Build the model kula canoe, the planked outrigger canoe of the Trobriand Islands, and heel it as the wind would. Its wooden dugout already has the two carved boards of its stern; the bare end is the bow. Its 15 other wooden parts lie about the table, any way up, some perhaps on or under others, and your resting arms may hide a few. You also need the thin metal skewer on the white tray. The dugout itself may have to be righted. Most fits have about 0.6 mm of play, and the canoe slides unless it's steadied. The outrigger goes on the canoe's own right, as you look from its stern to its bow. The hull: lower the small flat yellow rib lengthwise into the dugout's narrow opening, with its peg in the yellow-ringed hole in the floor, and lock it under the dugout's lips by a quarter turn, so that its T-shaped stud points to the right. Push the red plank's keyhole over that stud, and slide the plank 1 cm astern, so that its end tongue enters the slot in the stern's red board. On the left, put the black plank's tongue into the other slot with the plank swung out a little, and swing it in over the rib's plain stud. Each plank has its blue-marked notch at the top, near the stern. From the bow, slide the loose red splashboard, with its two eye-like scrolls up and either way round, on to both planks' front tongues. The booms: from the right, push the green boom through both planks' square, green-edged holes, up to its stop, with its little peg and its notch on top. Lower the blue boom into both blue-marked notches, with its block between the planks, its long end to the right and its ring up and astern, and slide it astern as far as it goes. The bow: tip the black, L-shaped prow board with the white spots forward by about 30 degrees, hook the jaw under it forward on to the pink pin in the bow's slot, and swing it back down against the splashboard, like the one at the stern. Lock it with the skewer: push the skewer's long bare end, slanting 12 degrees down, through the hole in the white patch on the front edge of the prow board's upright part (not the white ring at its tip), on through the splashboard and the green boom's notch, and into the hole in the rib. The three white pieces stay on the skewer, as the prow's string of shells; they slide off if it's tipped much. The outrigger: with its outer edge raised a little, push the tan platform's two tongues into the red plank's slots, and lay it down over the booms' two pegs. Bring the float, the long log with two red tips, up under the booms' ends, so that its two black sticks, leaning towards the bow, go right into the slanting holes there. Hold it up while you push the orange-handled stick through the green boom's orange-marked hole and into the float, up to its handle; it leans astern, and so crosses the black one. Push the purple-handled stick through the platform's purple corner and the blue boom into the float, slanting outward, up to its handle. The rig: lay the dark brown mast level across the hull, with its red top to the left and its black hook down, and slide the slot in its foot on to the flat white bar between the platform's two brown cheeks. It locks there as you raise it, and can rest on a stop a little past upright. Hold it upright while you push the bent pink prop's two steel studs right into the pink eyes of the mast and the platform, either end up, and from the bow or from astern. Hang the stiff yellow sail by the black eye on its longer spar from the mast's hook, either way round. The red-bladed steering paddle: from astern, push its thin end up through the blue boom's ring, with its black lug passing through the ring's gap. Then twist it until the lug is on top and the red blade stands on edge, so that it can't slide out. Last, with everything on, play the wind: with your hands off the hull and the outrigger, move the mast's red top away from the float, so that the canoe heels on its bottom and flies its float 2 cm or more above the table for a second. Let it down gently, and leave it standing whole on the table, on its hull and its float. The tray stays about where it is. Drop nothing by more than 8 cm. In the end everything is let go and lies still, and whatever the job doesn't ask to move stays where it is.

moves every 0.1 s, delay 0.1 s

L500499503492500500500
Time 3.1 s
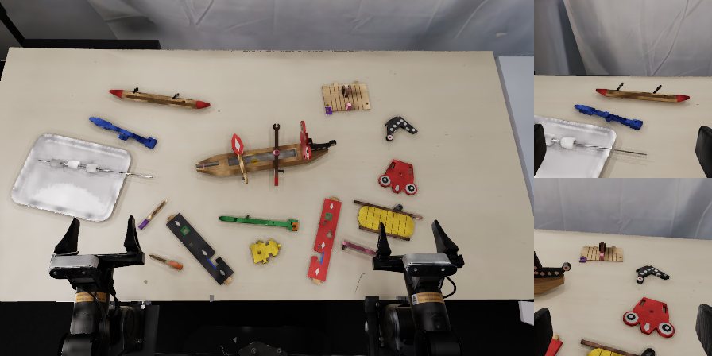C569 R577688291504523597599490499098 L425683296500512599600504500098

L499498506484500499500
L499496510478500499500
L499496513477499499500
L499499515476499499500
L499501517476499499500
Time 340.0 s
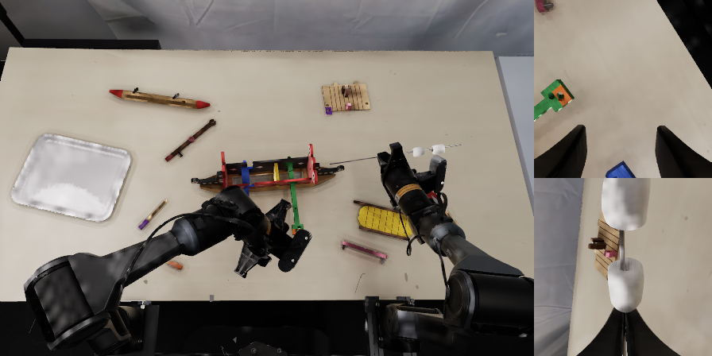C569 R574706336488556582523582447001 L514702283526596489445505416045

L515505518484479495500
L515504520484479494505
L515503521484479494500
L515503523484479494505
L514503525484479493500
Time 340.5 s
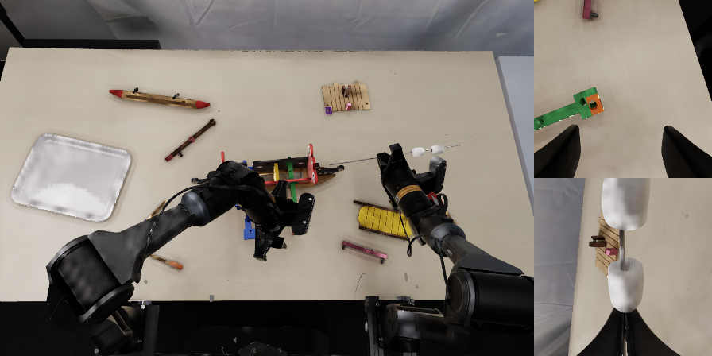C569 R574706336487555582523583448001 L521703292538590479470491405053

L513502527484480493505
L512501528485480493500
L511501530485479493500
L510501532485479492500
L509500534485479492500
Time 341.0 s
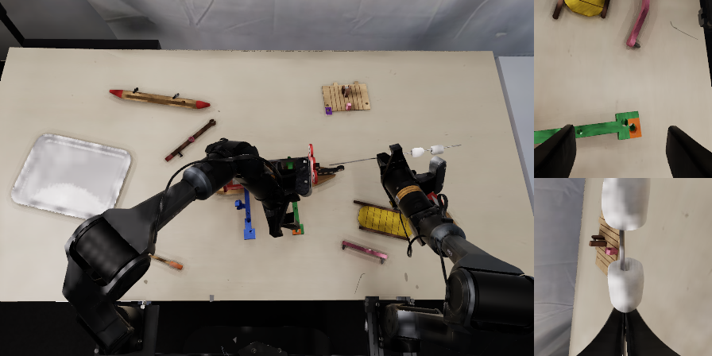C569 R573706336487555582523583449001 L526703304553581475494474404058

L508500536485480491500
L506499538485480491500
L504499539485480491500
L502499538485481491500
L500499534487483492500
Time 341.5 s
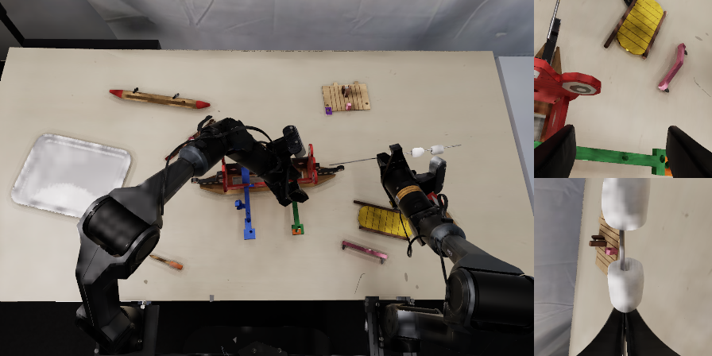C569 R573706336487555582523583449001 L529702320569569478515457411058

L499499529489486493500
L499500524491488494500
L498500520492491495500
L498501516493492496500
L497501514494493497500
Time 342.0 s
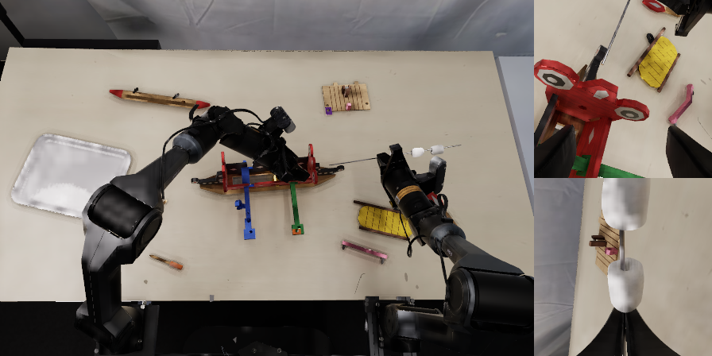C569 R573706336487555582523583449001 L528702330578560483524446420058

L497501512495494497500
L498501512495494497500
L498501512495495497500
L498501512495495498500
L497501508496496498500
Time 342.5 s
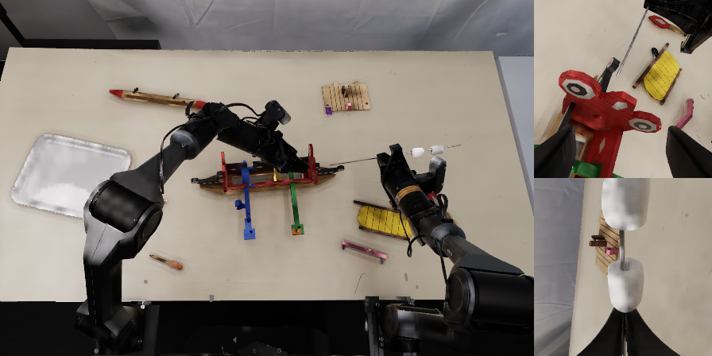C569 R573706336487555582523583449001 L528702334581557485527442423058

L498502505497497499500
L498502503497498499500
L498503502497498500500
L498503502498498500500
L498503502
L498503502
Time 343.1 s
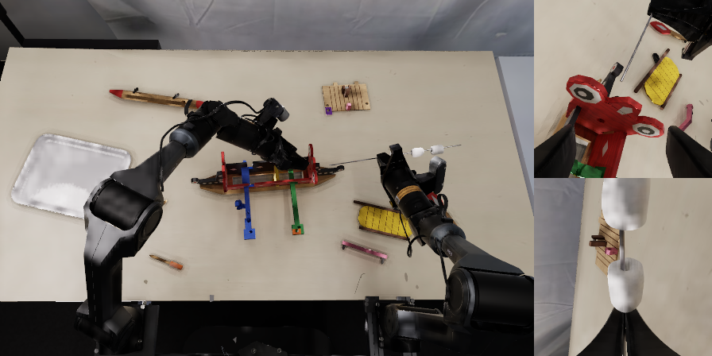C569 R573706336487555582523583449001 L528701336582555486528440425058

L498503501
L498503501
L499502500
hold
hold
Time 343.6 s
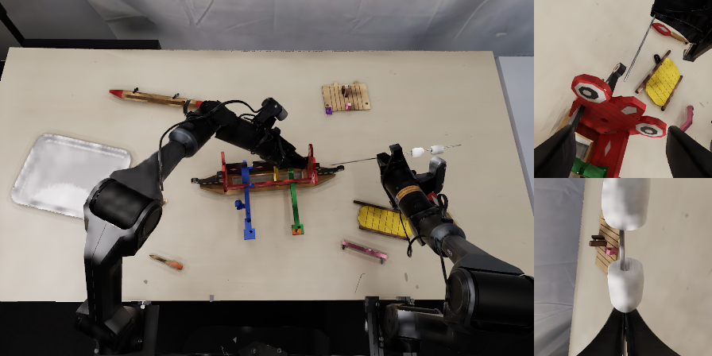C569 R573706336487555582523583449001 L527702336582555487529439426058

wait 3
R497501500
R494502500
R493502500501499500499
R492501500
R491501500
R493501500
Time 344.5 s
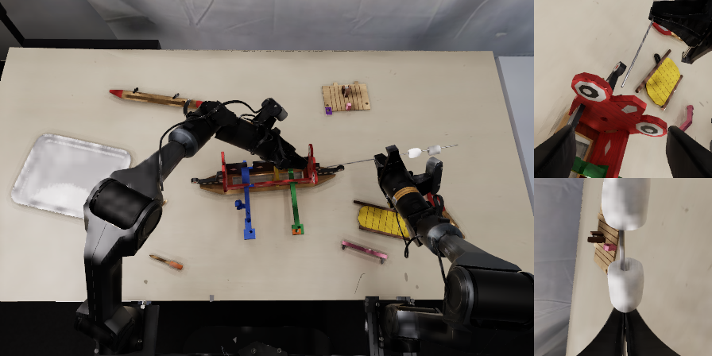C569 R572707336486555582524583449001 L527702336582555486529439426058

R495501500
R497500501
R498500501
R498499501
R498499501
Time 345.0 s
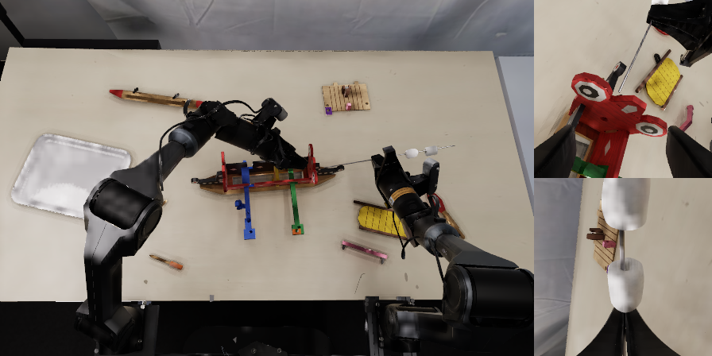C569 R571708336486555582524583449001 L527702336582555486529439426058

R498499501
hold
hold
hold
hold
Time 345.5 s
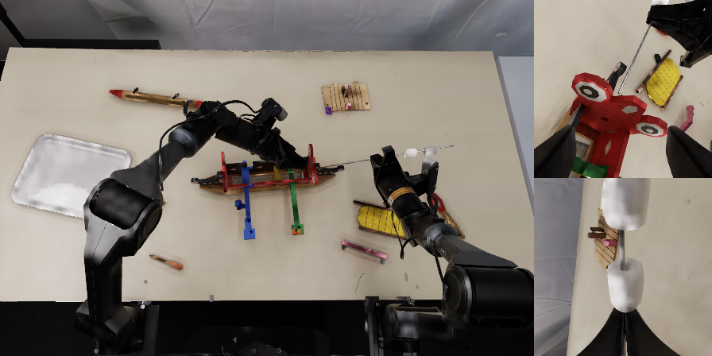C569 R570707336486555583524583449001 L527702336582555487529439426058

R499499500501500499499
R498499500
R497500500
R497501499
R497502499
R497502498
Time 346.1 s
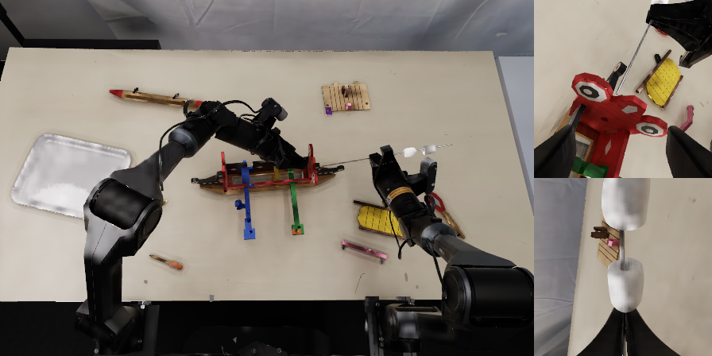C569 R569707336486554583525583450001 L527702336582555487529439426058

R496502498
R496502498
R496502499
R496502499
R496503498
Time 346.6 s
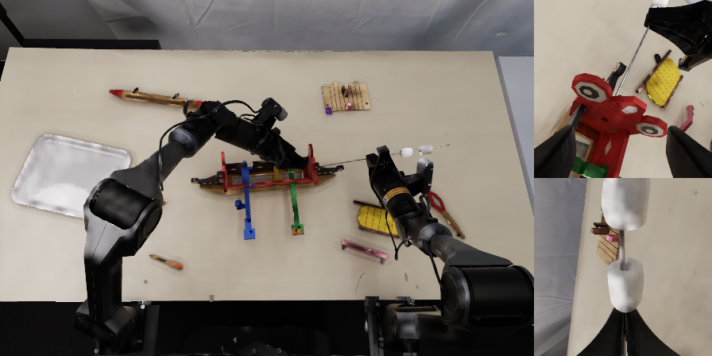C569 R567707336486554583525583451001 L527702336582555487529439426058

R496502498
R496502498
R496502498
R497502499
hold
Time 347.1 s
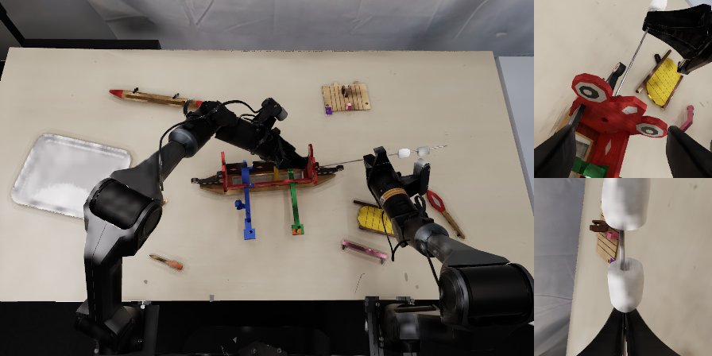C569 R566708336487554583525583450001 L527702336582555487529439426058

hold
hold
hold
R498501499
R496502499
R495502499
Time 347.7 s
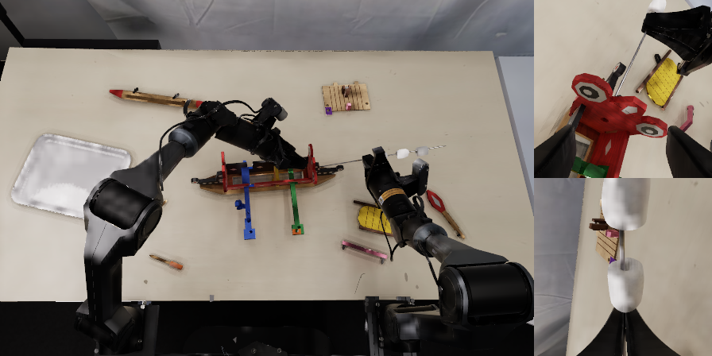C569 R565708336487554583524583450001 L527702336582555487529439426058

R494502499
R494502499
R493502498
R493502498
R492502499
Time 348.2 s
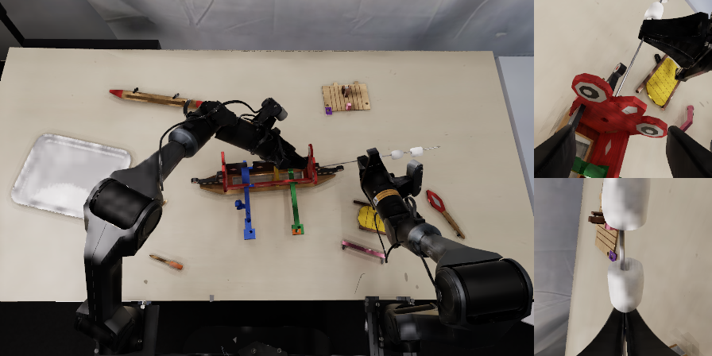C569 R562709335486554583525583450001 L527702336582555487529439426058

R495502499
R495502499
R494502499
R493502499
R493502499
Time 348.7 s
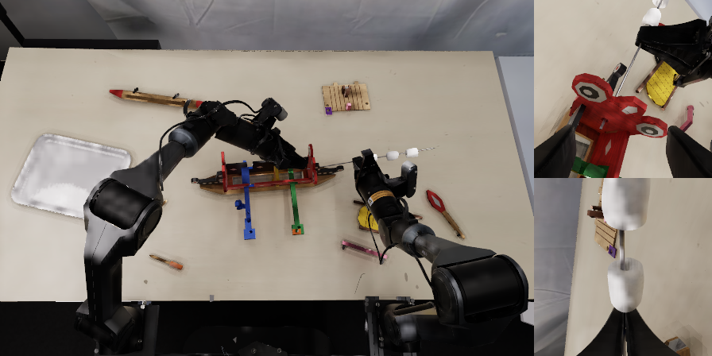C569 R559709335486554583525583450001 L527702336582555487529439426058

R493502499
R494502500
R493502500
R493501499
R493501499
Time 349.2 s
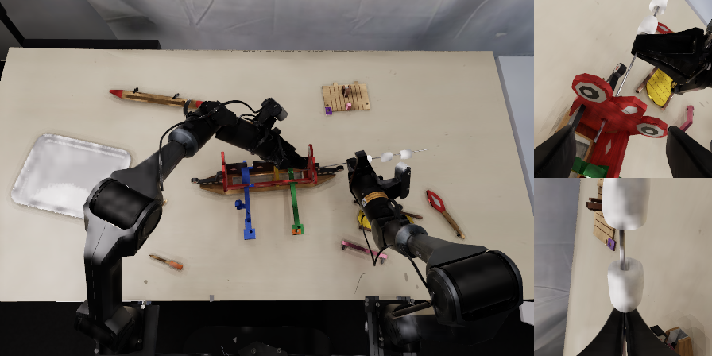C569 R556710335486554583525583450001 L527702336582555487529439426058

R496501500
R498500501
hold
hold
R497500500
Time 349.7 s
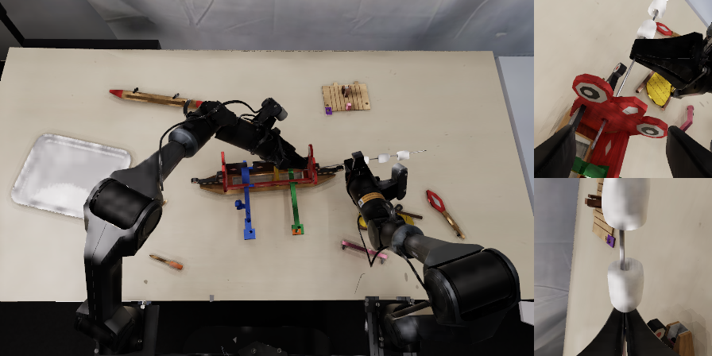C569 R555710334487554583524583450001 L527702336582555487529439426058

R496500500500501500499
R495500500
R495500500501502500499
R494500501
R494500501501502500499
R494500501
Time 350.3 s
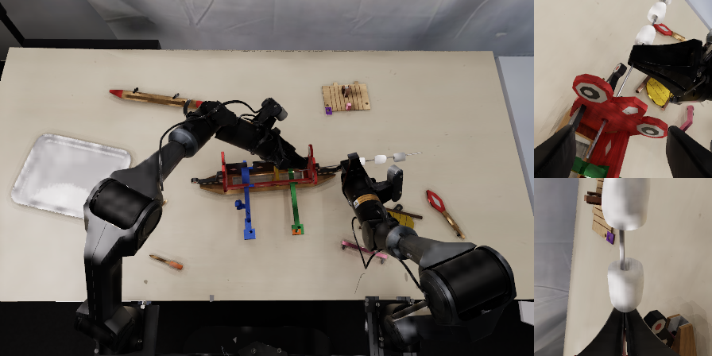C569 R553711334488554584524583450001 L527702336582555487529439426058

R494500501
R493500502
R493500502
R492500501
R492500501
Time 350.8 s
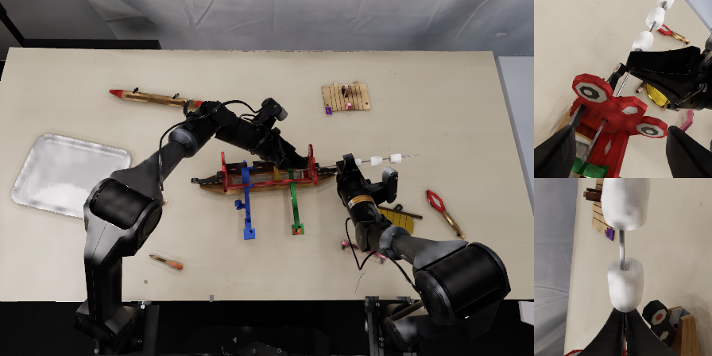C569 R550711333489553584523583450001 L527702336582555487529439426058

R492500501
R491500502
R491500502
R491500501
R491500501
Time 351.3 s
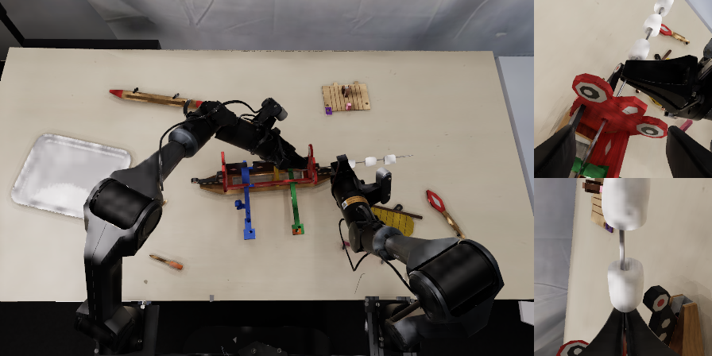C569 R547712333489554584523583450001 L527702336582555487529439426058

R491500501
R492500501
R492500502
R493500502
R493500501
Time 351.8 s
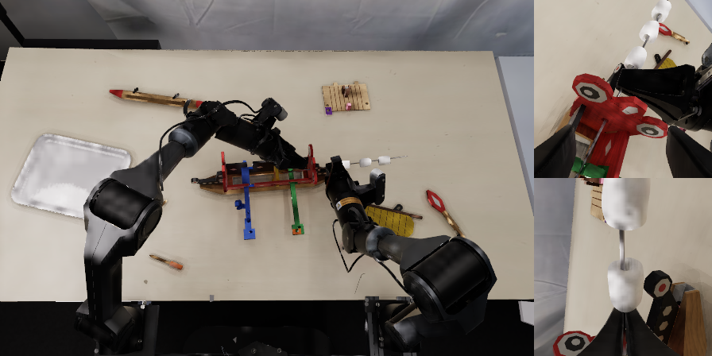C569 R544713333489553584523583450001 L527702336582555487529439426058

R493500501
R493500501
R493500501
R493500501
R495500502
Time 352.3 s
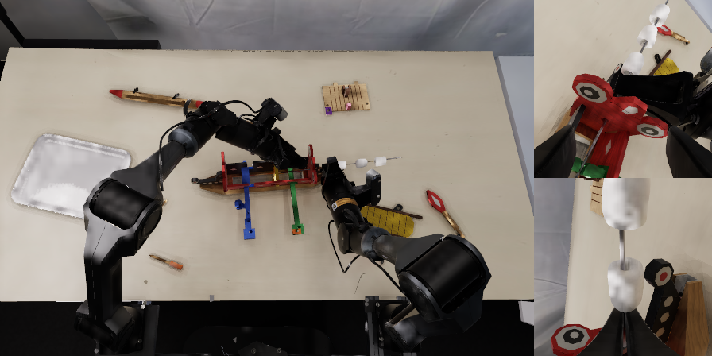C569 R542713333490553584523583450001 L527702336582555487529439426058

R500500500
hold
hold
hold
L500477500500500500494
L500454501500500500494
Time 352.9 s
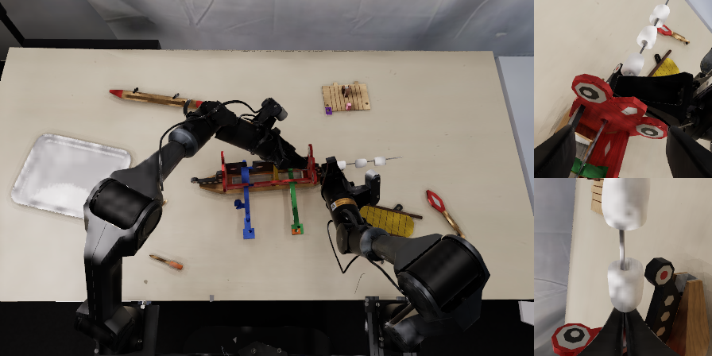C569 R542713333490553584523584450001 L527702336582555487529439426057

L486453502505502502490
L472462502510505505493
L466478502511506506500
L461493502512506508494
L458502501514507509495
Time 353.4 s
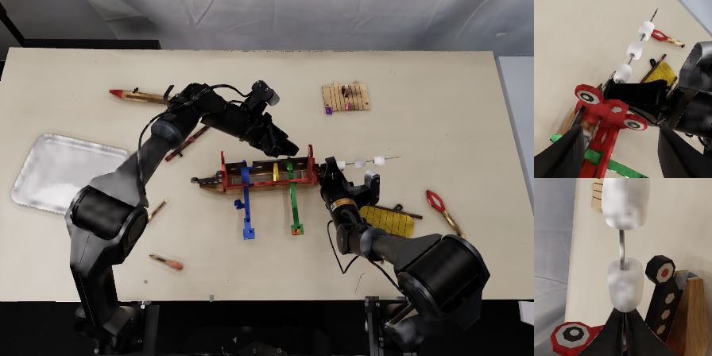C569 R542713333489553584523584450001 L520688339580559490531446422045

L457507499514508509500
L456510497513509509493
L455510496513510510493
L455510494512510510500
L455510492512511510494
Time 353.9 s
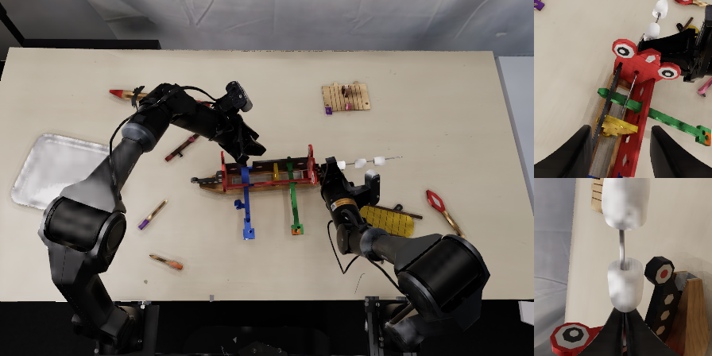C569 R542713333489553584523584450001 L503691339572569495529464411036

L455511490511511510494
L455511489511511510500
L469507491507508507500
L469508490507509508494
L466509488507510508494
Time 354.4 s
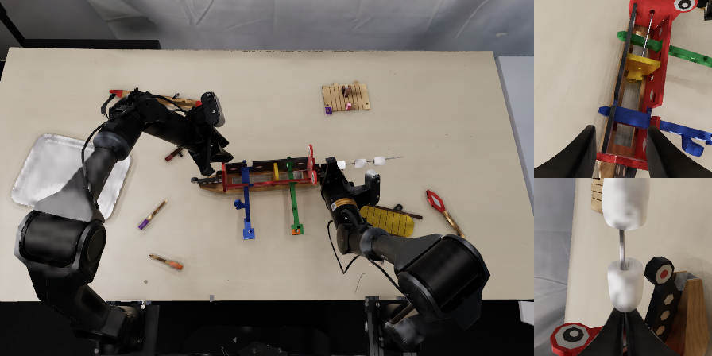C569 R542713333489553584523584450001 L487695336563577498522479405029

L460512484508512510500
L469508488506509508500
L472515488505509507500
L472522488505509507500
L471527487506510507500
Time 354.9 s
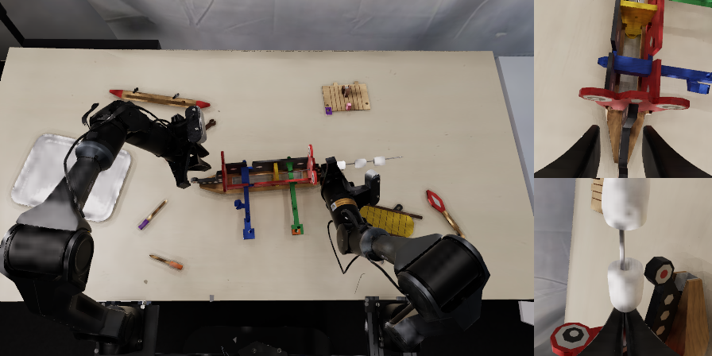C569 R542713333489553584523584450001 L475699331555583497512488401026

L478520493505507505500
L487518497504504504500
L493518499503502502500
L495520499
L497519499
